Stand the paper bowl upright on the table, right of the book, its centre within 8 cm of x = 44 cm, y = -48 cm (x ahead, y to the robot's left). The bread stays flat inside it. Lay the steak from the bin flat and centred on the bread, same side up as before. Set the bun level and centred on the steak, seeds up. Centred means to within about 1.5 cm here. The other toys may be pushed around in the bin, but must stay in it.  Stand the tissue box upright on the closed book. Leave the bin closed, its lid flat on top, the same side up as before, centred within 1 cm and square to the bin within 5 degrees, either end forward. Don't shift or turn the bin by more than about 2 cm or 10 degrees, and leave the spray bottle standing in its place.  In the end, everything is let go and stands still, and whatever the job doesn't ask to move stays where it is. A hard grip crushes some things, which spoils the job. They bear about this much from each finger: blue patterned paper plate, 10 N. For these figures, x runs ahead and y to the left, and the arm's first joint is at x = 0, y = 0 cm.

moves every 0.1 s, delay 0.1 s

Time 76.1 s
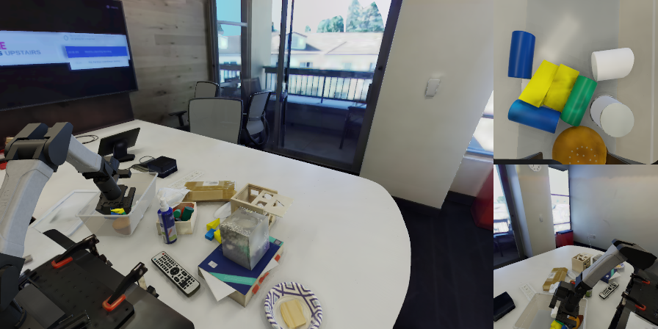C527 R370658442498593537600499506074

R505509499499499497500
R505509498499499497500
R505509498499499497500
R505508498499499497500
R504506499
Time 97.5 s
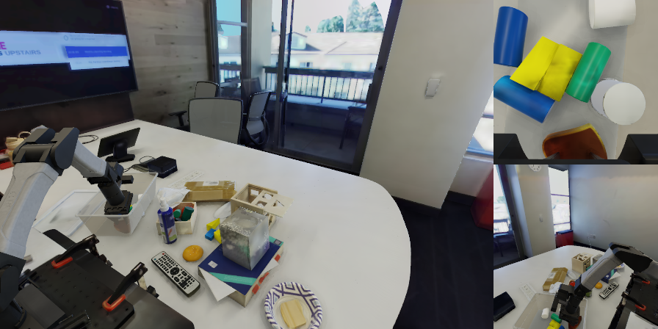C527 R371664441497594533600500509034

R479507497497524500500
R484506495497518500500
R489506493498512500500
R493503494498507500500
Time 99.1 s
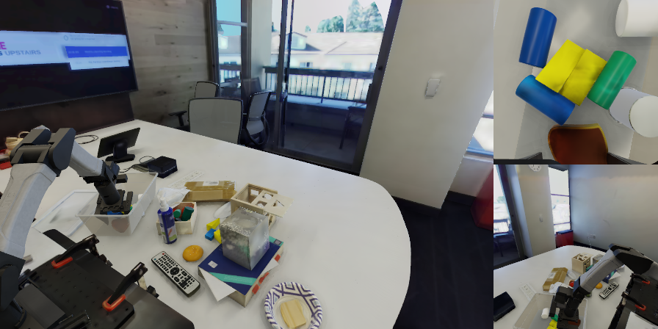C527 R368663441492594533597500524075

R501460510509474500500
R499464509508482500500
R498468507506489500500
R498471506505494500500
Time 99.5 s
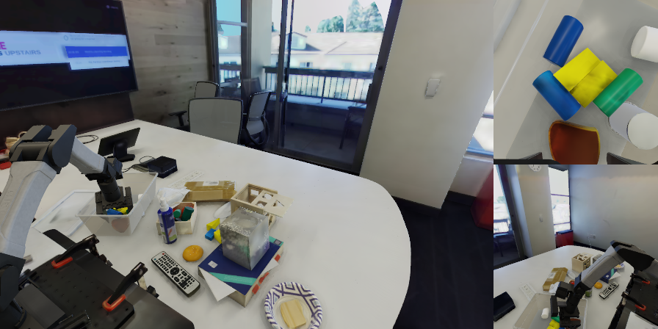C527 R369660442483593533589500545075

R499471506505497500500
R499471506505498500500
R499471506504499500500
R499473507504500500500
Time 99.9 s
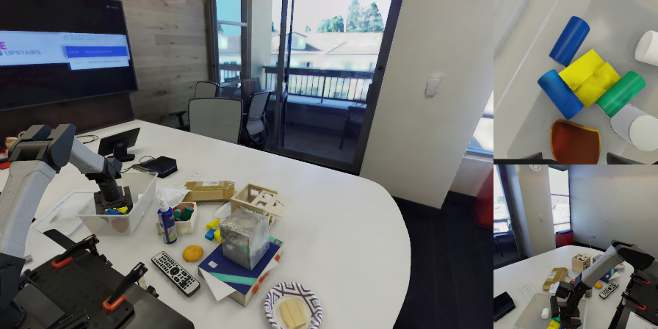C527 R369659442482593533587499549075

R499479507504500500500
R499487504
R499497500
R500503497
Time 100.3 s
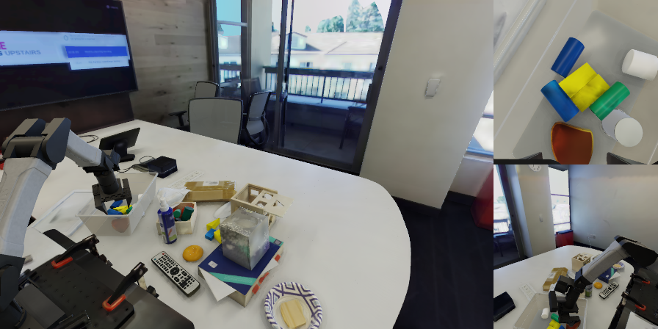C527 R369652445482591537587497549075

R500505497
R500504498
R500503498
R500503499
R500503499
R501503499
R501503499
R501503499
R500503499
R500503499
R501503499
R501503499
R501502499
R500502499
R500504499500501500500
R501506500499502500500
R501513500498504500500
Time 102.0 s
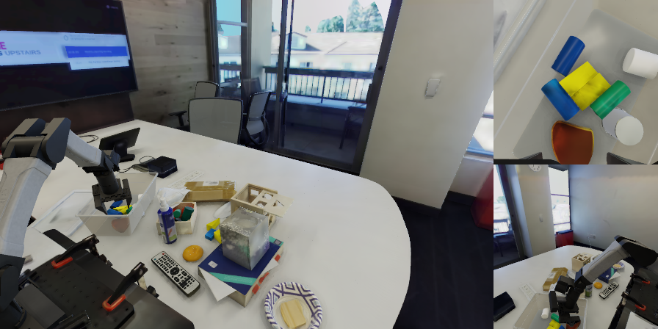C527 R369652444482591537587498549075

R500518501498506500500
R500521501497508500500
R501518504498508500500
R500512508500507501500
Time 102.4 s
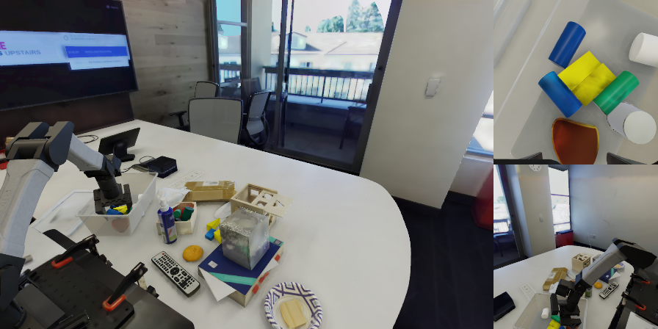C527 R369658442483593533589500545075

R499506511502506501500
R499505512502506501500
R500506512502506500500
R500508511501506500500
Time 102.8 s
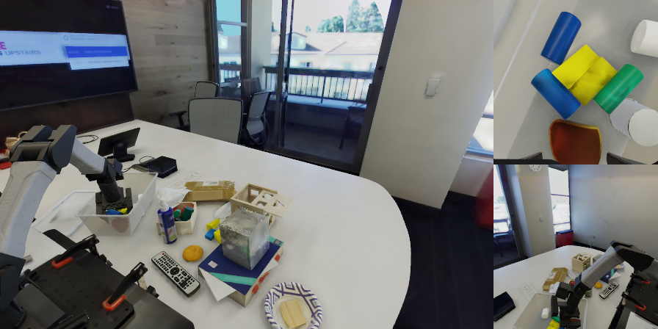C527 R369661442485593533591501541075

R500507509501505500500
R499504509501504500500
R499501509502503500500
R499499510502502500500
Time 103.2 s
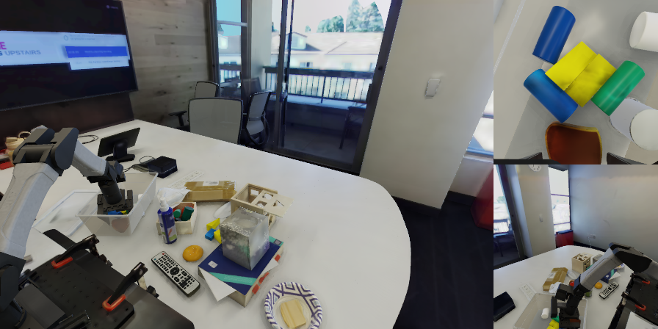C527 R369663442486594532593501538075

R499499509
R498499509
R499500505
R499501502
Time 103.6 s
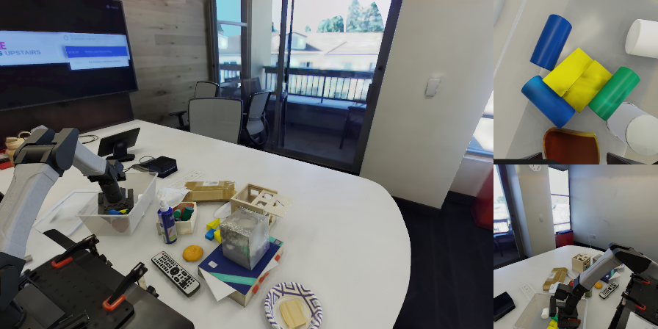C527 R369663444486593534593500537075

hold
hold
hold
R499499501
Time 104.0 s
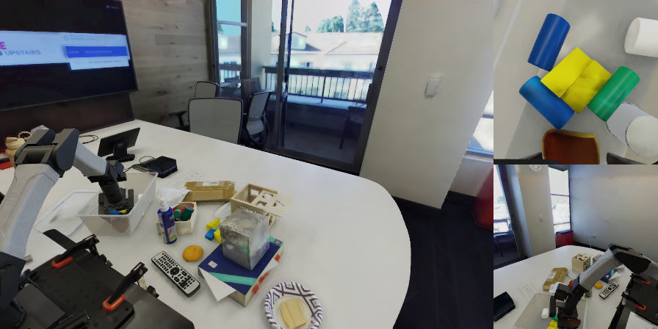C527 R369664444487593534593500536075

R499499501
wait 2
R498500500
R498501499
R497503498
R498507495499500500500
R500511491497500500500
R501513490496501500500
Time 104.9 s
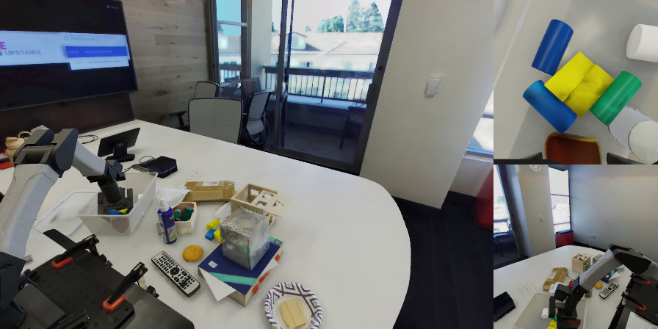C527 R368663445486593535593500537075

R502513490496501500500
R502510492497501500500
R501505494
R501503496
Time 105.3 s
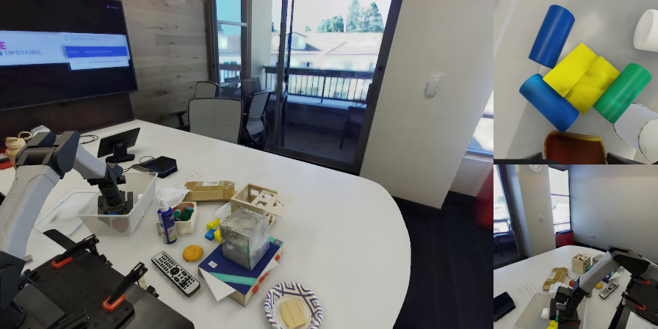C527 R368666443486594533593501536075

R501503496
R501502496499500500479
R501502496499500500479
R501502496499500500488
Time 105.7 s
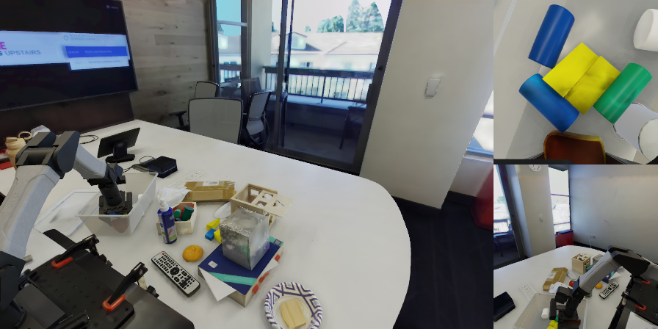C527 R368666443486594533593501536066

R501501496499500500489
R501493500501500500489
R500484505503500500490
R500475509504500500490
R499466513506500500490
R499448515506500500490
R500430517506500500490
